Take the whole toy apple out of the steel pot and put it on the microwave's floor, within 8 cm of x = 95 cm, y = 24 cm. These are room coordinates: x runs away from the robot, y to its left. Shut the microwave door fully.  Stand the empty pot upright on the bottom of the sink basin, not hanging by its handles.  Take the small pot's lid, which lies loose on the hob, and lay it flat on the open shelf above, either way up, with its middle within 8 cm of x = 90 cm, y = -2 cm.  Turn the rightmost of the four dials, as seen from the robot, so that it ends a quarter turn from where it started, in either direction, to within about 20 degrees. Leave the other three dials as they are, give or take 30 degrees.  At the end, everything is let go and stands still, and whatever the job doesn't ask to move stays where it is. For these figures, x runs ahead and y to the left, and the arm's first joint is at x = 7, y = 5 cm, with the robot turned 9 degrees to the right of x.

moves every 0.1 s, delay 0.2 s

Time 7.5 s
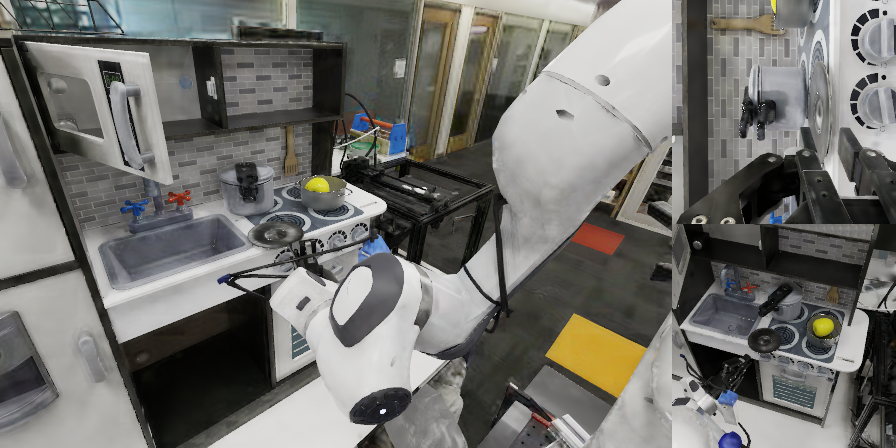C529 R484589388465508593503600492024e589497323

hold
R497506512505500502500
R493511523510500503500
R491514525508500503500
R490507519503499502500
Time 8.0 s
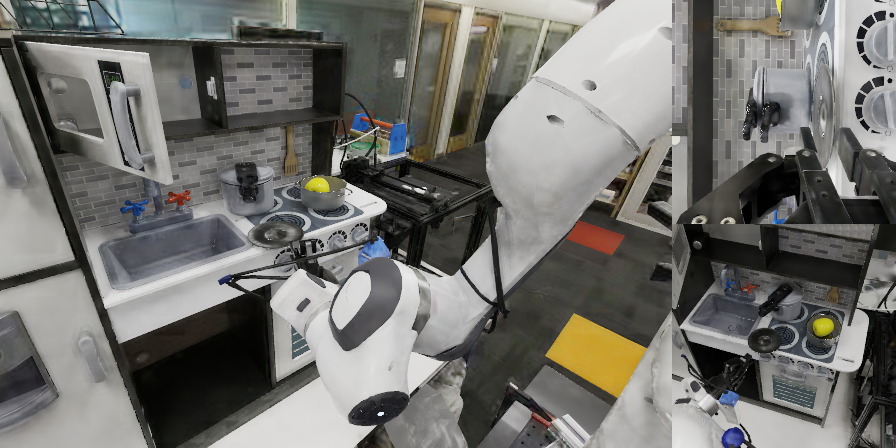C529 R484590391466503594501600498024e587498325

R492495513
R495498513
R497501509500500499476
R498501503500500499476
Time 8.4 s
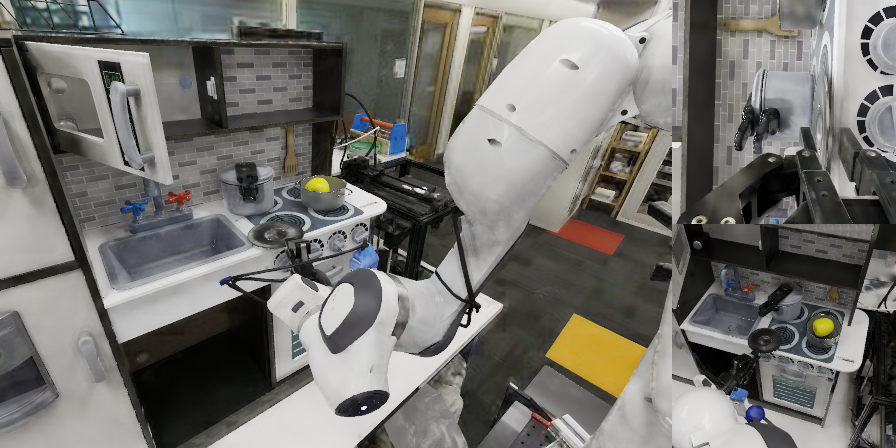C529 R481593399465497594499600503024e580502334

R499500499500500500480
R500499500500500500490
hold
hold
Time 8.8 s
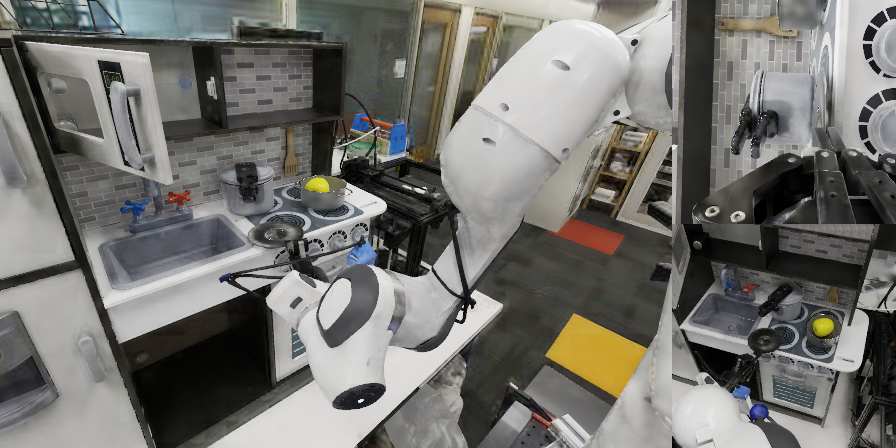C529 R480593400465497594499600503003e580502335

R506492498
R511485495
R519474491
R523471488
R515467491
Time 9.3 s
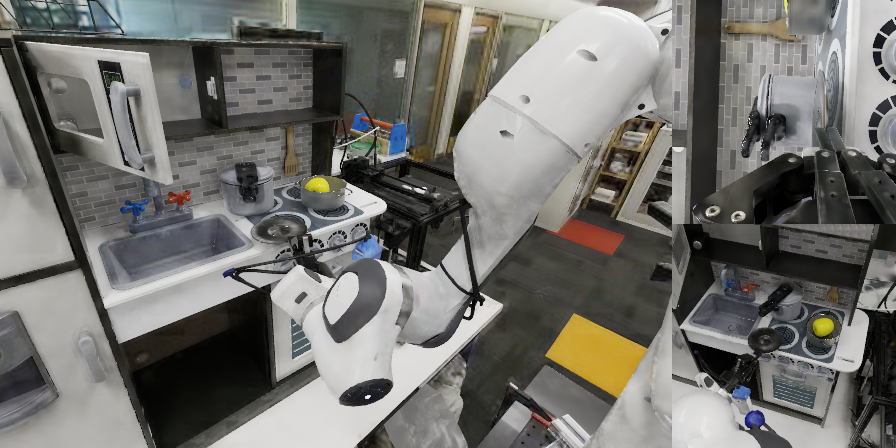C529 R483589399465497594499600503003e584500330

R505466494
R498480498
R500496500
R501504501
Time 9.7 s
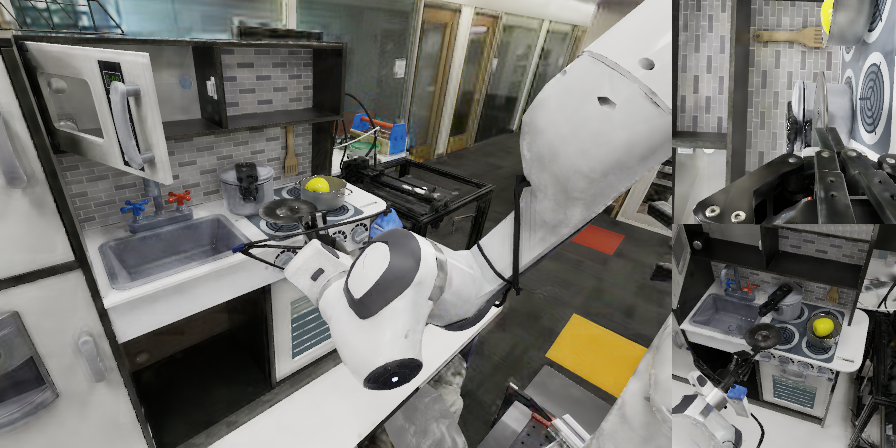C529 R488575395465497594499600503003e596495317

hold
hold
hold
hold
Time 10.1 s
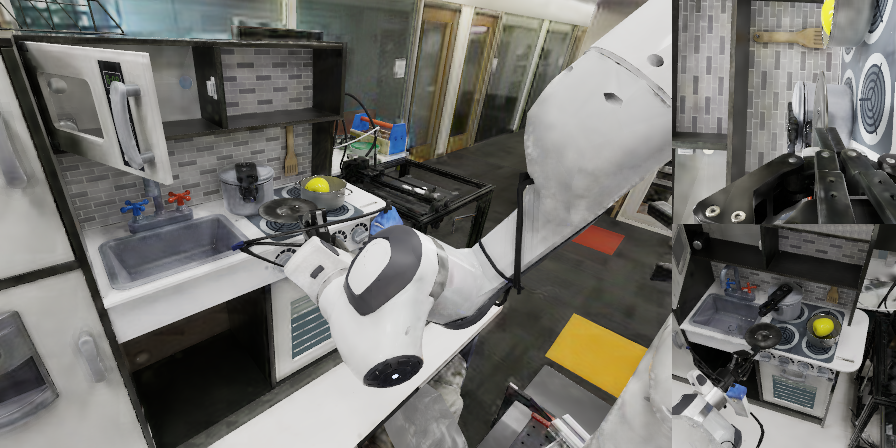C529 R488576395465498594500600503003e597495316

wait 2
R503483513
R506467526
R508451538
R509448539
R508448540
R508448540
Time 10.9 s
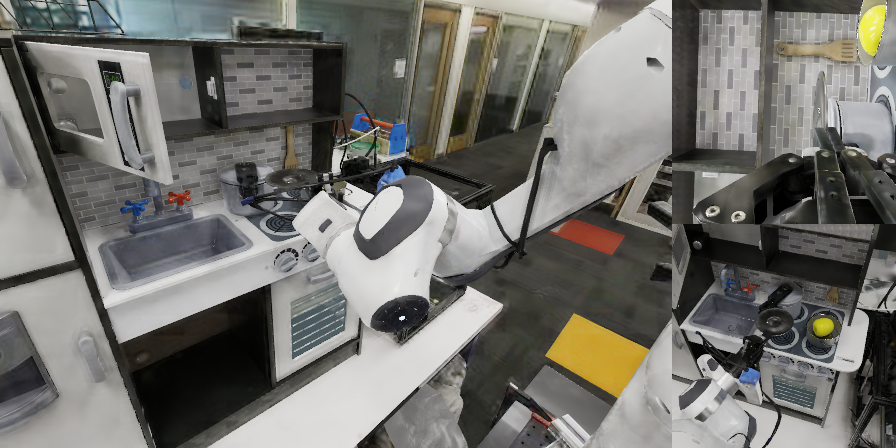C529 R491560407466497594499600503003e603494311

R502457541
R497465543
R486481545
R479491545
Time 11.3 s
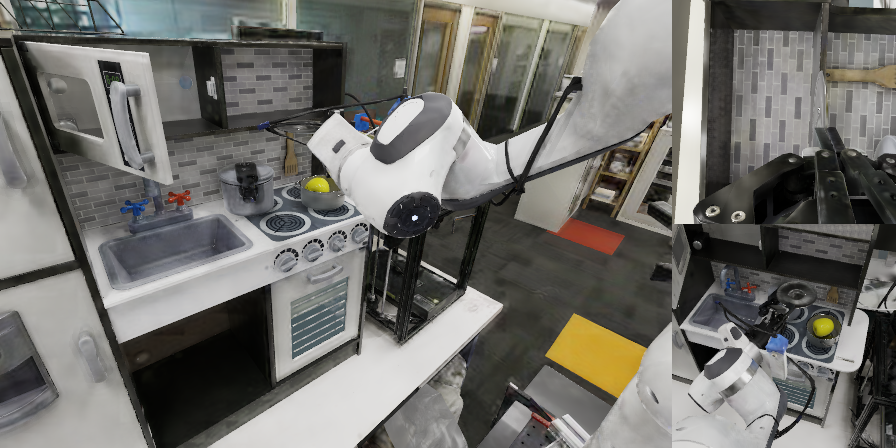C529 R494539425466497594499600503003e607494311

R473500546
R472503546
R478504535
R484505522
